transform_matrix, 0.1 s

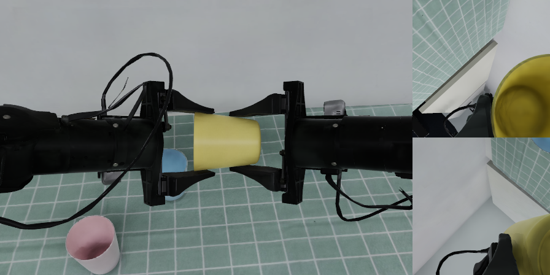R 329 -32 238, 40 84 -38, -72 3 -69, 62. L 328 20 243, 39 -82 -42, 72 -2 69, 74. Camera 29 6 575, 68 2 -74, -1 -100 -3
right matrix: 0.568 -0.722 0.397 0.329 -0.549 0.027 0.835 -0.032 -0.613 -0.692 -0.381 0.238; gripper: 0.062
left matrix: 0.577 0.720 0.385 0.328 0.572 -0.020 -0.820 0.020 -0.583 0.693 -0.424 0.243; gripper: 0.074

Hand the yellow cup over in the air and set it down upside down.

right matrix: 0.568 -0.722 0.396 0.329 -0.549 0.027 0.835 -0.032 -0.614 -0.692 -0.381 0.238; gripper: 0.055
left gripper: 0.070
